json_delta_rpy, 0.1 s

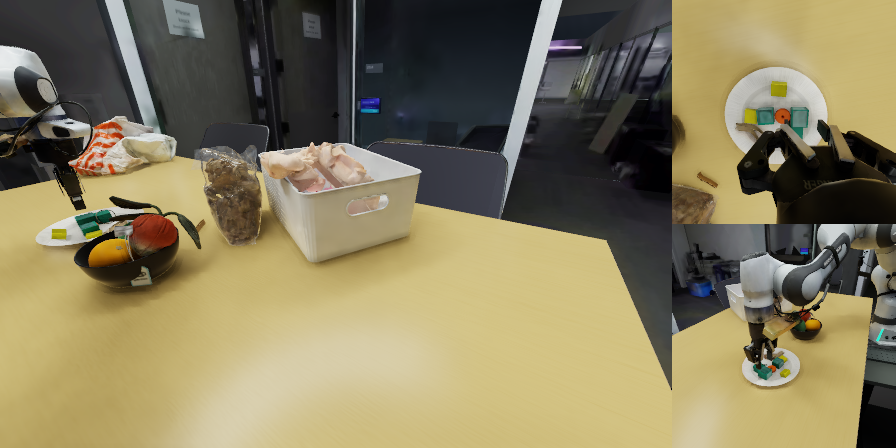R 453 572 67, -4 2 -100, 28 96 1, 55. Camera 153 -347 341, 79 40 -46, 44 -90 -2

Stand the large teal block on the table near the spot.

{"arm": {"position": {"x": -0.4, "y": 0.0, "z": -6.3}, "rotation": {"roll": -0.1, "pitch": 0.1, "yaw": 0.0}, "grip": 0.64}}
